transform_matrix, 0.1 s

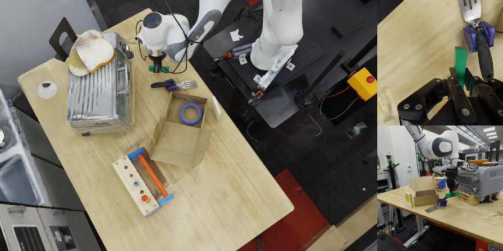R 486 -198 98, 3 2 -100, 63 78 3, 15. Camera 776 453 1414, -18 -25 -95, -82 57 0
matrix: -0.777 0.628 0.026 0.486 0.629 0.777 0.015 -0.198 -0.011 0.028 -1.000 0.098; gripper: 0.015

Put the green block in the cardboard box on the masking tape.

matrix: -0.934 0.357 0.001 0.470 0.357 0.934 0.003 -0.148 0.000 0.003 -1.000 0.133; gripper: 0.000
